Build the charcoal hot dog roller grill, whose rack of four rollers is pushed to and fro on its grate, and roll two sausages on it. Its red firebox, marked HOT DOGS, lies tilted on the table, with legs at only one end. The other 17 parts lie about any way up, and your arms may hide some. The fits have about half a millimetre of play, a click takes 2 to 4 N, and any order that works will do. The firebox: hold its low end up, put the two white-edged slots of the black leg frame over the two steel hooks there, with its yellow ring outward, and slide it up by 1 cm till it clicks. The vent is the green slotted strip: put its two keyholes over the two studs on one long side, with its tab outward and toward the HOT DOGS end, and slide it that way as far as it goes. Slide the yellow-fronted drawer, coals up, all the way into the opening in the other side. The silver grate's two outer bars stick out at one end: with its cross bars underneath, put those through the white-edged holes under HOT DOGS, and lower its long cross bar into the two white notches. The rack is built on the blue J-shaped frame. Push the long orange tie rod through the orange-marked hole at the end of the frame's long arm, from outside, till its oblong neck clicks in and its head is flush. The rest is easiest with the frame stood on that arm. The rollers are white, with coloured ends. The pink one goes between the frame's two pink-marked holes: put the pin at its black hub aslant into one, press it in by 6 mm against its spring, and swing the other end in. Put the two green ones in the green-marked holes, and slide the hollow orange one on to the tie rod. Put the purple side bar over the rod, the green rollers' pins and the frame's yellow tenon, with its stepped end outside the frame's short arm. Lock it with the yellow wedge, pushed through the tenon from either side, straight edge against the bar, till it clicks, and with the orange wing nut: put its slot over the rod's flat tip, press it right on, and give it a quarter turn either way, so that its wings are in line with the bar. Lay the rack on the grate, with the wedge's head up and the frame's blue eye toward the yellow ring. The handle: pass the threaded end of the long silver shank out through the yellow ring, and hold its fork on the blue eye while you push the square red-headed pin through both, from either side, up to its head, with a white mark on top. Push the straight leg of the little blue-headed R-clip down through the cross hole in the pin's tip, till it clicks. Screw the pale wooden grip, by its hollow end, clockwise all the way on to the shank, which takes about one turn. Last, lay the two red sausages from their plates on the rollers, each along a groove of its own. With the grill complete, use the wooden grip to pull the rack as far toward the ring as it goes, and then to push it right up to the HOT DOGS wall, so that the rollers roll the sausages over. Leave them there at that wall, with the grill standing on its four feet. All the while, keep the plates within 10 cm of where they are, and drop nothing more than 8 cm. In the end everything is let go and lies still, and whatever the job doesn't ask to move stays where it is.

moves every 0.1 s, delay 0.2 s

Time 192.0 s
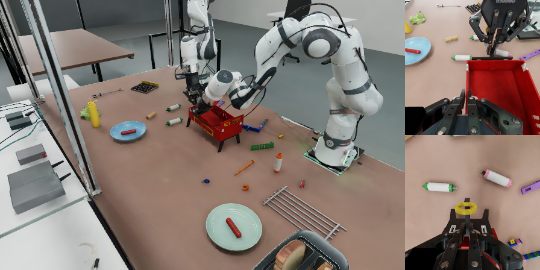C534 R491669587511598484581501559010e496533690 L494671553465580549581500559005e606553495

R500499502
R500499502
R500499502
R500499502
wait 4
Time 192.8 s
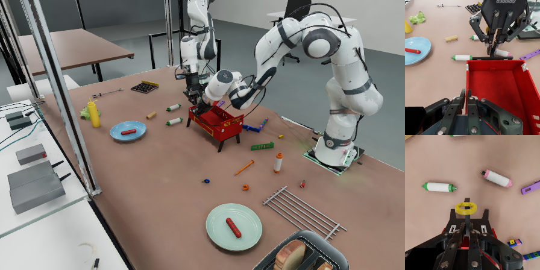C534 R491669588511598484580500559010e496533690 L494671553465580549581500559005e606553495

hold
hold
hold
R501500499
